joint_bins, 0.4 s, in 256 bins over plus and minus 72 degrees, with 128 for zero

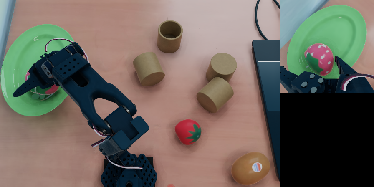R joints -39 -19 25 53 93, 178 154 103, 40 34 -85, 63 -77 -1, 87. Camera -151 -12 650, 45 -3 -89, -5 -100 0

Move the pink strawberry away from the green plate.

126 132 130 122 128 98
